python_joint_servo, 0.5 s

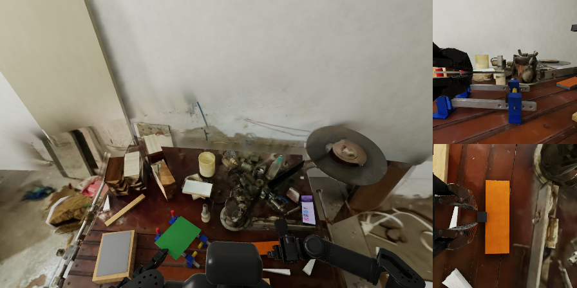R joints -95 -84 114 -144 -137 29 -65, 261 -236 70, 20 3 -98, 13 -99 0, 25. L joints -74 135 -138 -140 -55 -5 34, 221 279 140, 84 -48 -24, -21 12 -97, 4. Camera -92 34 1226, 68 4 -74, 7 -100 1
right.servo_j([-1.651, -1.462, 1.991, -2.512, -2.394, 0.511, -1.133])
right.gripper.move(0.025)
left.servo_j([-1.287, 2.356, -2.401, -2.452, -0.957, -0.087, 0.594])
left.gripper.move(0.004)

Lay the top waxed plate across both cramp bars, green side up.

left.servo_j([-1.366, 2.277, -2.476, -2.414, -0.954, -0.033, 0.569])
left.gripper.move(0.000)
